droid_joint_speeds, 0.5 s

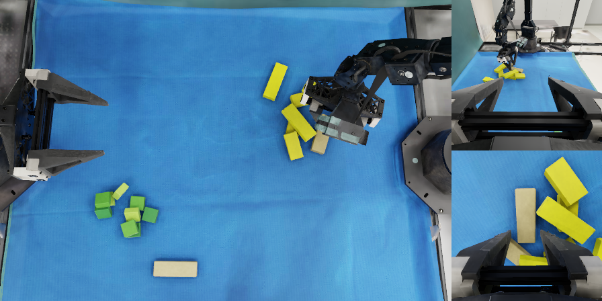R joints -29 1 47 17 45 -113, 92 -224 32, -20 7 -98, 32 95 0, 42. L joints 0 -54 70 -1 -11 0, 0 181 278, 0 -99 -10, -100 -1 1, 68. Camera -158 8 801, 23 -2 -97, 0 -100 2

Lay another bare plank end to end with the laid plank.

[0.02, 0.08, 0.02, 0.03, -0.10, -0.03, 0.39, 0.00, 0.00, 0.00, 0.00, 0.00, 0.00, 0.00]
